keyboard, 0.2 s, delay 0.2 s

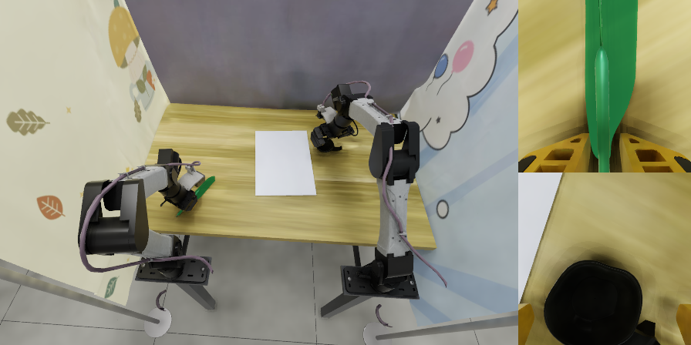R 269 786 685, -11 96 25, 92 0 40, 93. L -238 818 427, 12 97 19, 84 0 -54, 18. Camera 831, 1 83 56, 100 -1 0

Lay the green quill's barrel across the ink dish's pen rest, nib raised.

R> r2 L> x14
